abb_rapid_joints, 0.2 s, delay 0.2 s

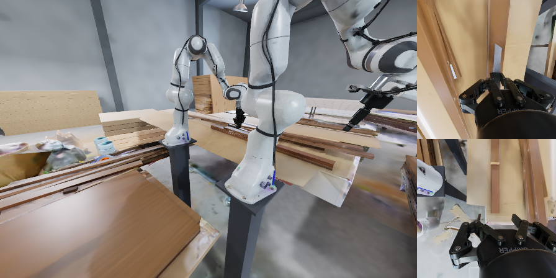R joints -20 -11 -17 -137 15 115 45, 367 -537 565, 2 34 -94, 100 -2 1, 87. L joints 4 10 -32 -141 10 148 -126, 417 93 423, 0 0 -100, -100 4 0, 24. Camera -492 -571 737, 61 71 -36, 76 -65 1
T_ROB_R: MoveAbsJ [-20.3,-10.6,-17.4,-137.3,14.7,115.4,45.5], vmax, fine, tool0;
T_ROB_R: g_MoveTo 86.8;
T_ROB_L: MoveAbsJ [3.6,9.8,-32.2,-140.6,10.3,147.8,-126.0], vmax, fine, tool0;
T_ROB_L: g_MoveTo 24.4;

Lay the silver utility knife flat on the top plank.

T_ROB_R: g_MoveTo 86.9;
T_ROB_L: MoveAbsJ [3.4,11.2,-31.6,-140.7,11.0,149.0,-126.5], vmax, fine, tool0;
T_ROB_L: g_MoveTo 0.1;
